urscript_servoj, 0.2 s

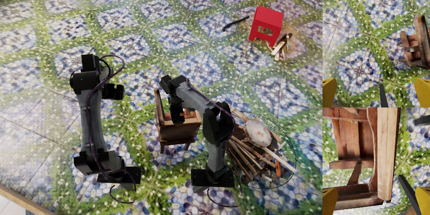R joints 34 110 94 -77 4 114, 294 -42 555, -1 -10 -99, -98 -18 3, 93. L joints 12 77 98 -83 6 12, 276 270 748, 47 -1 -88, -3 -100 0, 93. Camera -183 43 1398, 52 -1 -85, 3 -100 3
servoj([0.5994, 1.9272, 1.6351, -1.3465, 0.0740, 1.9887]) # right
rq_move(0) # right
servoj([0.2091, 1.3446, 1.7025, -1.4488, 0.1101, 0.2146]) # left
rq_move(0) # left

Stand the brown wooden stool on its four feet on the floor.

servoj([0.6107, 1.9571, 1.6331, -1.3919, 0.1154, 2.0481]) # right
